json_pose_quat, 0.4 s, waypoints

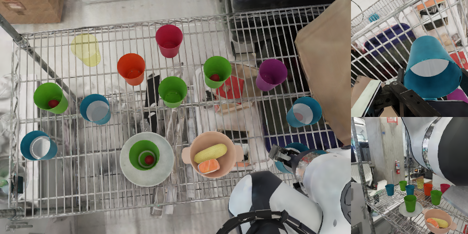R 602 -289 121, 27 -14 -95, 48 88 1, 75. Camera 531 -2 855, 25 -2 -97, -8 -100 0
{"arm": {"position": [0.602, -0.289, 0.121], "rotation": [0.150, 0.247, 0.957, -0.033], "gripper": 0.075}}

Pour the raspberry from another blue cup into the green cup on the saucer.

{"arm": {"position": [0.609, -0.293, 0.103], "rotation": [0.149, 0.222, 0.963, -0.034], "gripper": 0.035}}
